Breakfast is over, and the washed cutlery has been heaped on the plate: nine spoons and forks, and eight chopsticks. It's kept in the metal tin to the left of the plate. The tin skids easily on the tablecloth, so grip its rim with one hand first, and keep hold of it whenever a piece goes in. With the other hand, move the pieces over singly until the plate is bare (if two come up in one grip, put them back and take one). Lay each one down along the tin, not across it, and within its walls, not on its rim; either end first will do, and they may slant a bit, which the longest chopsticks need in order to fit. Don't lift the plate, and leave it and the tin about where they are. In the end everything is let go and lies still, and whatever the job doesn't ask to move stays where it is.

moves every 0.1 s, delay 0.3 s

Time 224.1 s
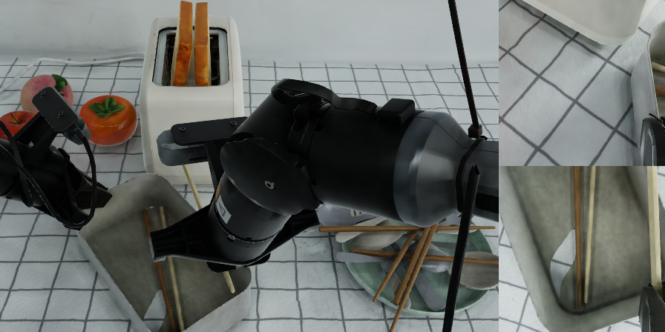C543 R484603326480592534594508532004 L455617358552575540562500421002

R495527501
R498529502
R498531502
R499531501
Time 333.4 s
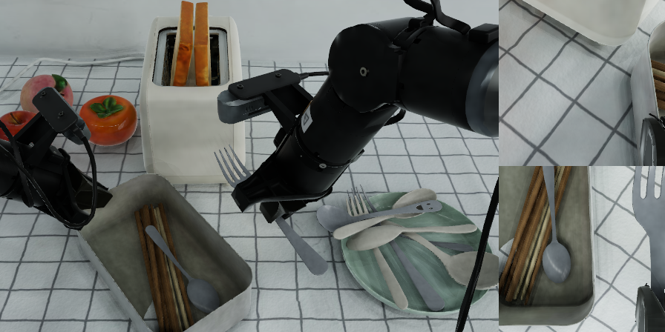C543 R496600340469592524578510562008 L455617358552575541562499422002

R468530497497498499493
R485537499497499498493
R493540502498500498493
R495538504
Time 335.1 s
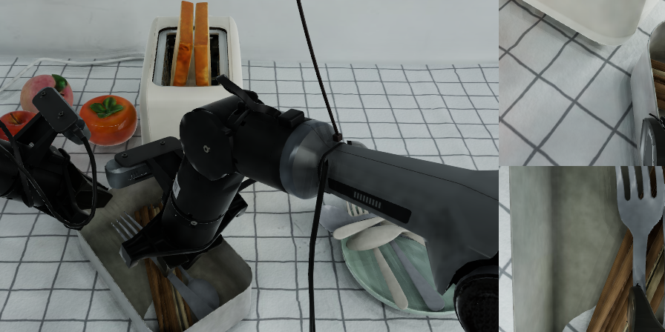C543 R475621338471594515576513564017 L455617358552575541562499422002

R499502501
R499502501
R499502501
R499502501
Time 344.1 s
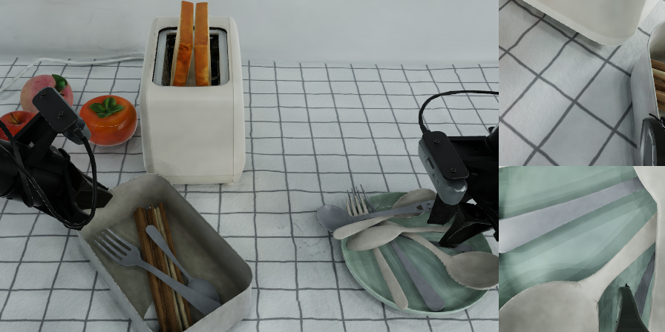C543 R556621352467595498488498599030 L455617358552575541562499422002

R500500500500500500470
R500500501500501500470
R500500500500501500484
R500499500500500500489
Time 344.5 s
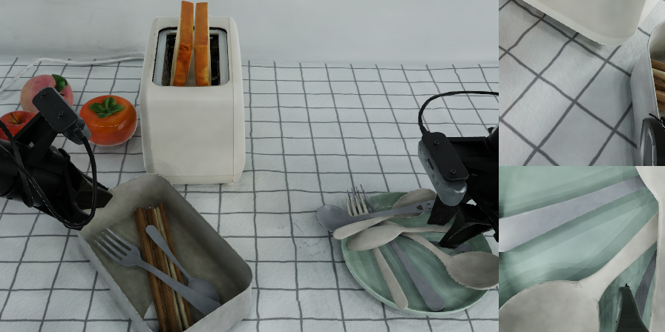C543 R556622352468595498488498599016 L455617358552575541562499422002

R500500500500500500489
R500500500500500500489
R506499501
R513498502
R519497503
R523496504
R525495504
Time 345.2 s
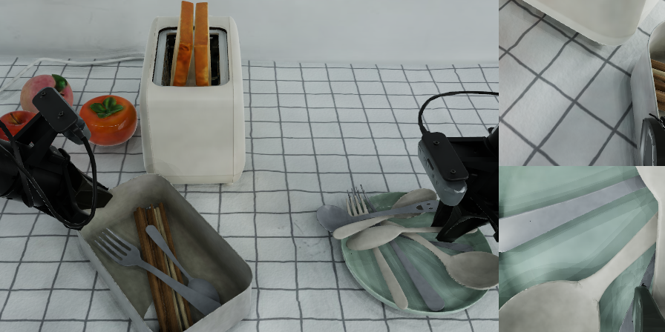C543 R557622352468595498488498599011 L455617358552575541562499422002

R525495503
R518488501502500500490
R511480499505499501490
R505472499507499501490
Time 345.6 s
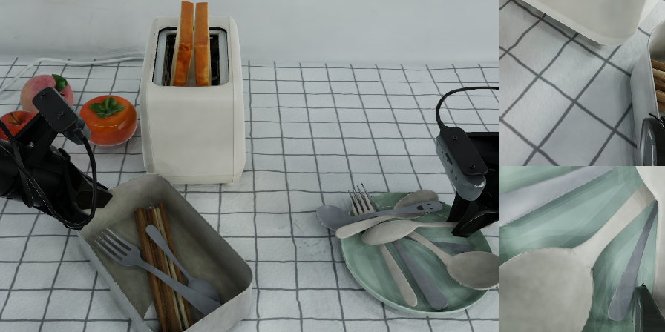C543 R563620354468595499489497599011 L455617358552575541562499422002

R502466500509499501490
R499466499509505502490
R496468497509510503490
R493474494505525505490
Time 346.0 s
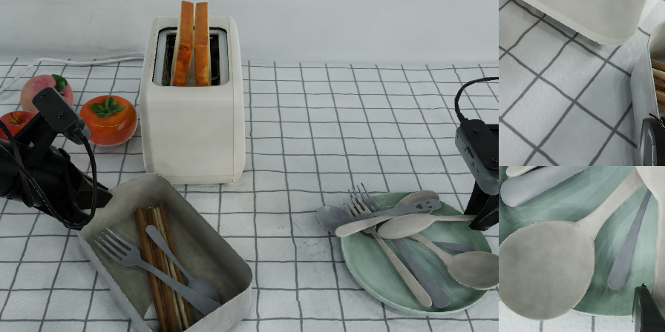C543 R566614353468595503488492599011 L455617358552575541562499422002

R491477494502537507490
R488480492499546508490
R486482491498548509490
R484482490498548509490
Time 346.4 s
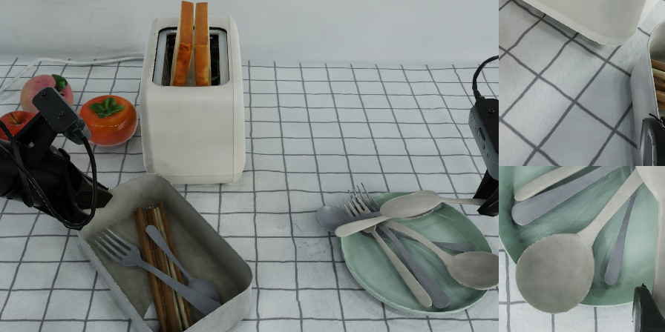C543 R565607350468594515508487599011 L455617358552575541562499422002

R485483489498548509490
R487483490498547508490
R488483490498546507490
R493487495499531505490
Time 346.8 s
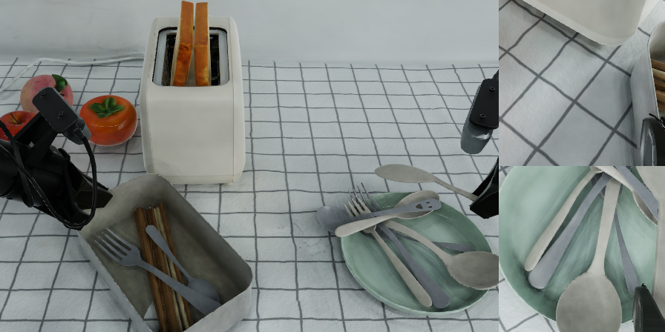C543 R559602346472592527558494581011 L455617358552575541562499422002

R497491499501517503490
R500494502502506501490
R501495502502502500490
R502495503
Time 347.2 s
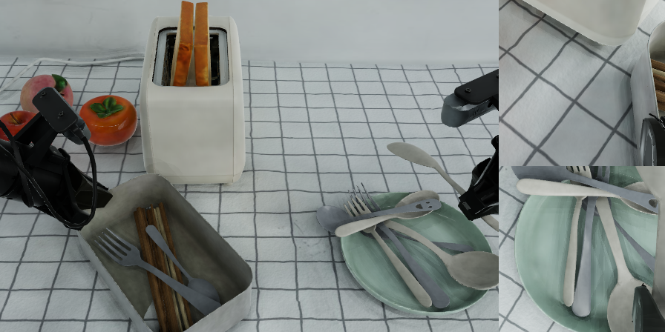C543 R556599343480592533585499553011 L455617358552575541562499422002

R501495503
R501495503
R501495503
R501494502
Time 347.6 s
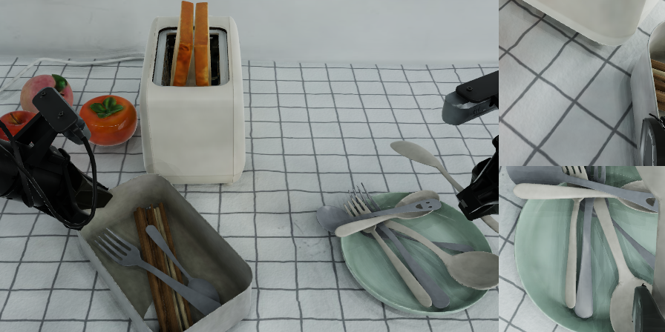C543 R556599343480592534585499552011 L455617358552575541562499422002

R501494502
R501495503
R501495503
R501495503
R501495502
R501495502
R501495502
R501496502
R501496502
R501496502
R501496502
R501496502
R501496502
R501497502
R501497502
R500498501
hold
R487499499
R473500498501499499490
R450502495501498497490
R435503492501497495490
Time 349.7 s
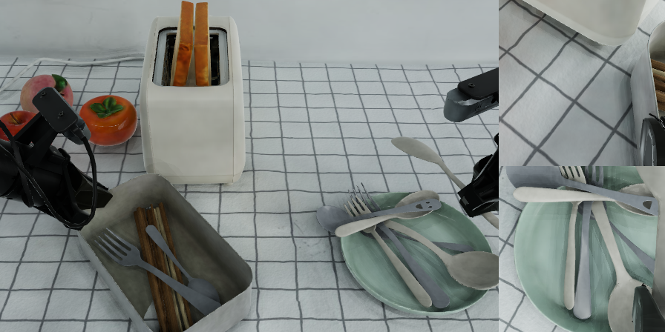C543 R556598343481592535586499552011 L455617358552575541562499422002

R424505491501497494490
R420507492500497494490
R419509492500497495490
R420510490499498495490
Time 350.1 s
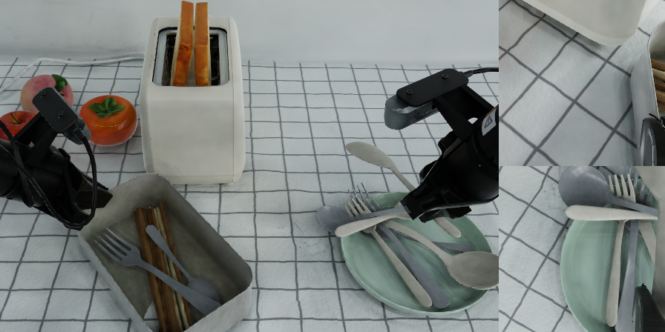C543 R536598340483592535583494555011 L455617358552575541562499422002

R421511487499498494490
R421512487498498493490
R428514488499498493490
R434515489499499493490
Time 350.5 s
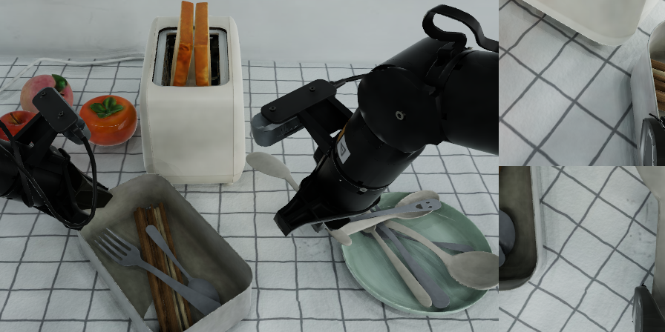C543 R508600338486592536580489559011 L455617358552575541562499422002

R456523491499500494490
R473530494498500495490
R490537497498500496490
R498540501499501497490
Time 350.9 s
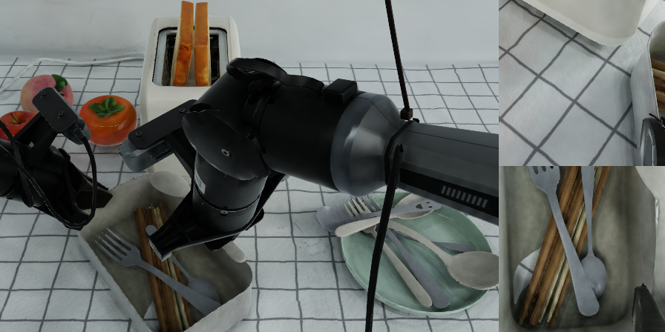C543 R484605334489593536577485562011 L455617358552575541562499422002

R500538502
R500537502
R501526502
R501515502
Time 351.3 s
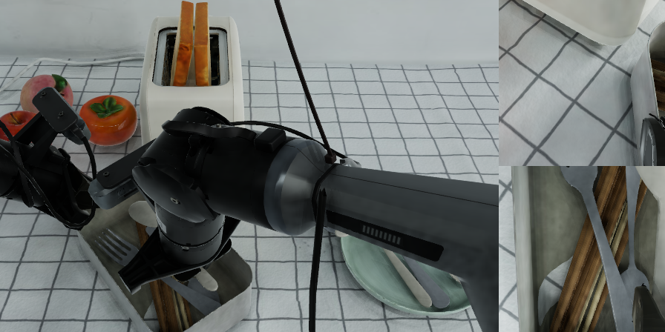C543 R482616333492593535577483561011 L455617358552575541562499422002

R502507501
R502505501
R502505501
R502505501
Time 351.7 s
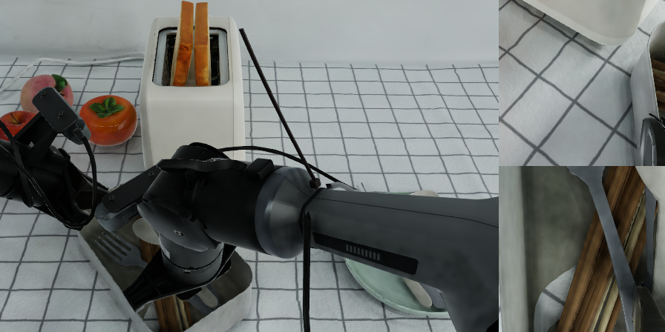C543 R482621333492593535577483561011 L455617358552575541562499422002

R502505501500500499514
R502505501500500499509
R502505501499500499506
R503505500
R503505500
R502505500
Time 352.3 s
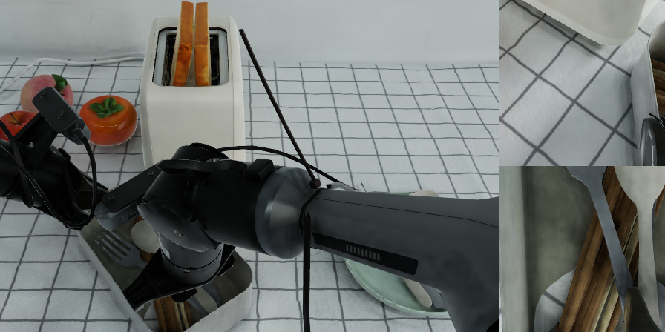C543 R481621333492593536577483561020 L455617358552575541562499422002

R502505499
R502505499
R502505499
R502505500
R502505499
R502505499
R502505499
R502505500
R502505500
R502504499
R502504499
R502504499
R502504499
R502504499
R502504499
R501504499
R501504499
R501503499
R501502499
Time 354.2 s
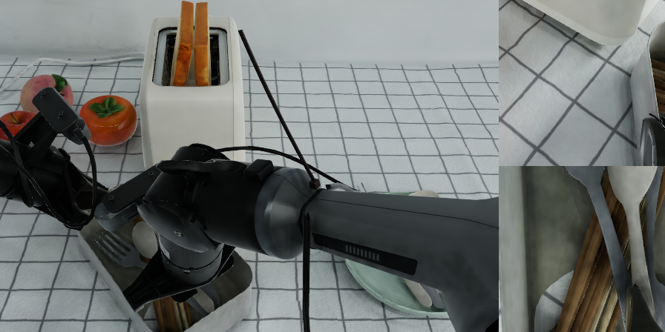C543 R481621333492593536577483561020 L455617358552575541562499422002

R501502499
hold
R501502499
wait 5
R501487500
R501474500
R504455501
R506438503
R514444507501513506511
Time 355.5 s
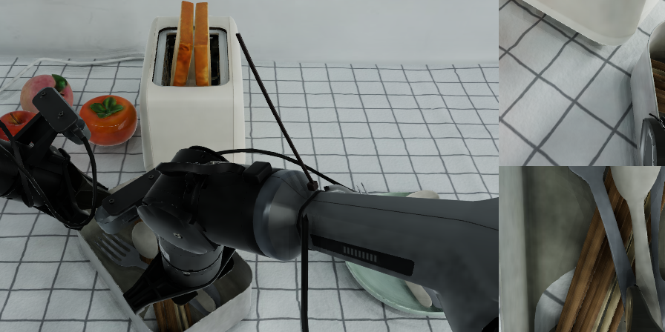C543 R482621333493594534577483562020 L455617358552575541562499422002

R522458510501525510511
R530477513500535514506
R536489514499539515500
R539494516500540516500
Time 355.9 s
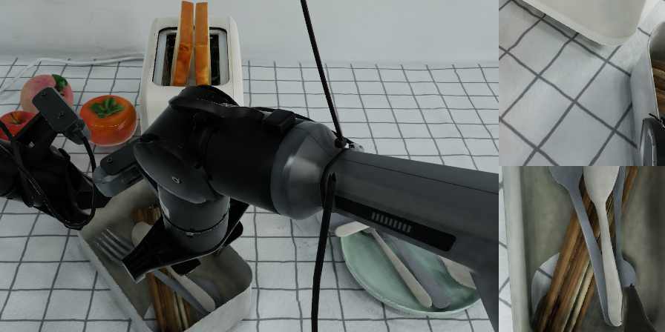C543 R485606334494594535582485555030 L455617358552575541562499422002

R539493518501540516500
R542493520502540517500
R545493521502540517500
R541494520502540516500
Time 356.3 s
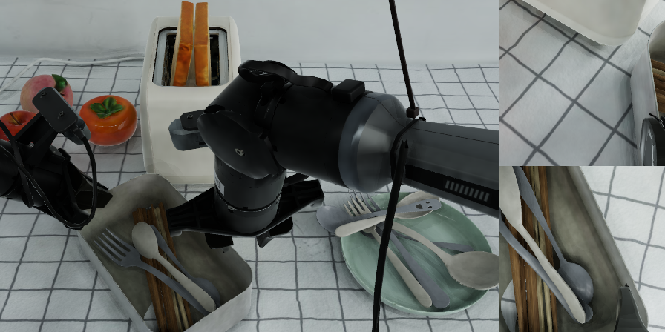C543 R499606337498594534599497514030 L455617358552575541562499422002

R534494518502539516500
R530495516502539516500
R530495515502539516500
R532495515502540516500
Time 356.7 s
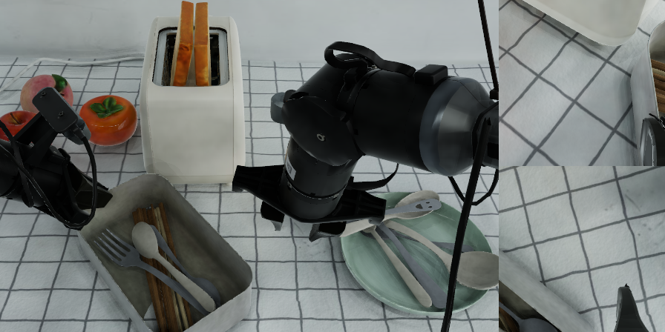C543 R513607342500594534595511470030 L455617358552575541562499422002

R534495516502540516500
R532495515502537515500
R530496515502534514500
R518495510502522510500
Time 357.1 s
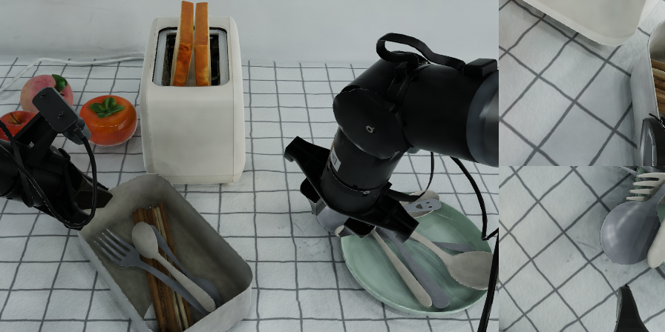C543 R524608346502594534570523432030 L455617358552575541562499422002

R508493507502511506500
R501492504502504504500
R498492504503501503500
R498492504503501502500
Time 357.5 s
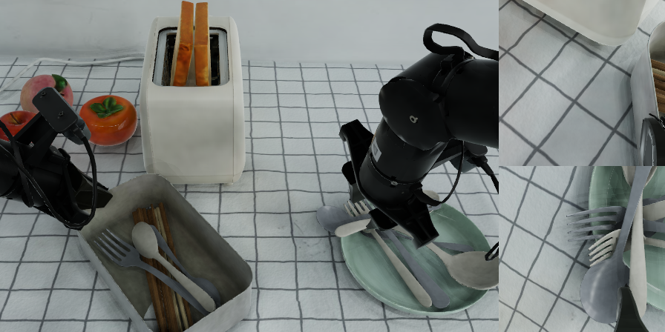C543 R532609349503594533545528415030 L455617358552575541562499422002

R499492504503500502500
R499492503503501502500
R499492504503500501500
R499492504503500501500
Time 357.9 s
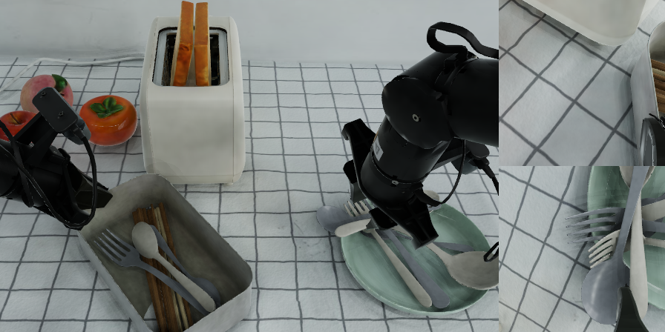C543 R532608349502594533544529415030 L455617358552575541562499422002

R499492504503500501500
R499492504503500501500
R499492504503500501500
R499492504503500501500
R499493503
R499495503
R500497502
R500498501
R500498501
hold
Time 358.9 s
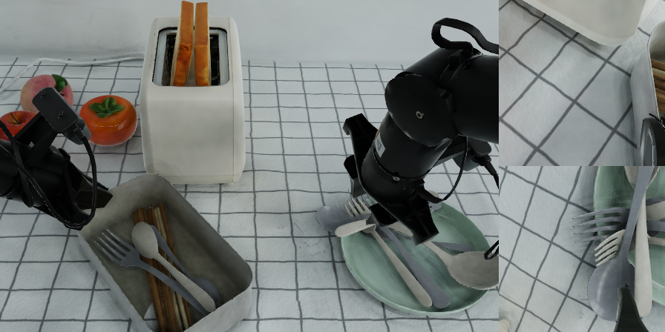C543 R531607349501594535544531415030 L455617358552575541562499422002

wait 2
R508500506498505498493
R515500511496509495493
R527502517493515491500
R537506518489519488500
R537508515489518489500
R532508511490515490500
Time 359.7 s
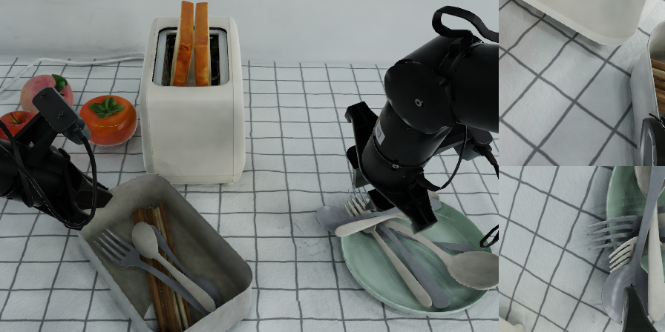C543 R534605354505594535539530413024 L455617358552575541562499422002

R520507504493509493500
R511506500495505496500
R505506497497502498500
R503505498497501498500
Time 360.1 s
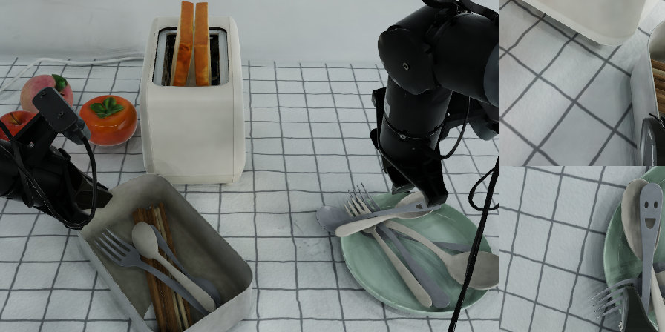C543 R543606360520595525526519405024 L455617358552575541562499422002

R503505498497501498500
R503505497497501499500
R503505497497501499500
R503505497497501499500
